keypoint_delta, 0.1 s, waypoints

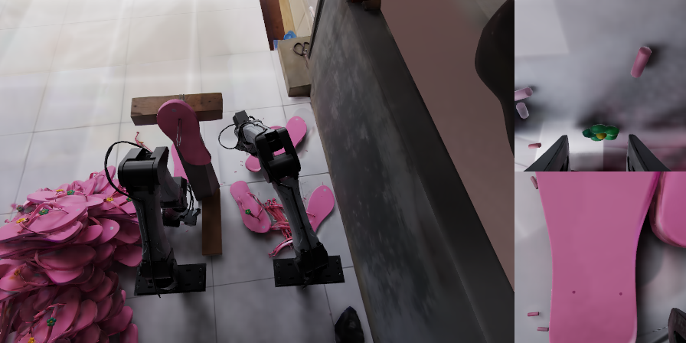R -4 1007 609, 15 96 25, 89 -2 -46, 97. L -358 1069 338, -47 88 1, 0 1 -100, 39. Camera 1089, 0 89 46, 100 0 0

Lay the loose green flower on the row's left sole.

R500500500497500502505500498 L499509499498498503500500494
